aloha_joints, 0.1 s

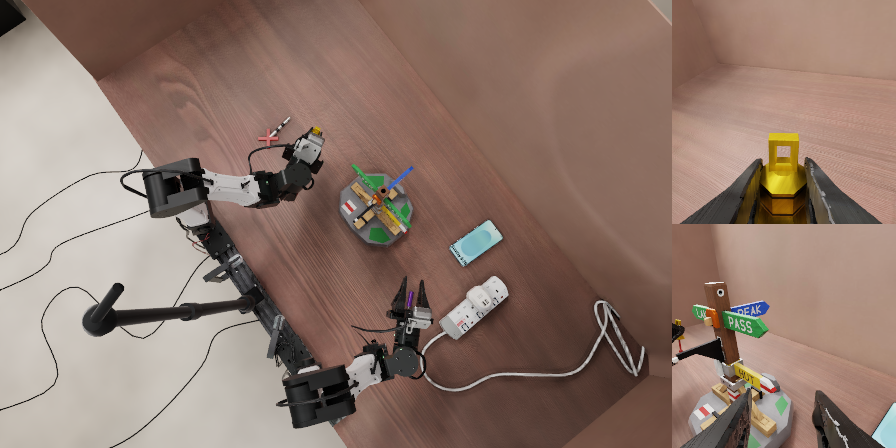R joints -20 89 24 73 -67 11, 349 -210 218, 69 73 4, 73 -68 -8, 33. L joints -22 89 29 37 -51 -7, 384 246 151, 82 51 -25, 48 -86 -18, 24. Camera 181 -132 1406, 8 12 -99, 81 -58 0
[-0.382, 1.546, 0.510, 0.638, -0.886, -0.115, 0.25, -0.350, 1.551, 0.421, 1.266, -1.169, 0.190, 0.34]

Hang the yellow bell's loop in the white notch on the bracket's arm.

[-0.499, 1.584, 0.465, 0.763, -0.982, -0.085, 0.13, -0.350, 1.551, 0.421, 1.266, -1.169, 0.190, 0.34]
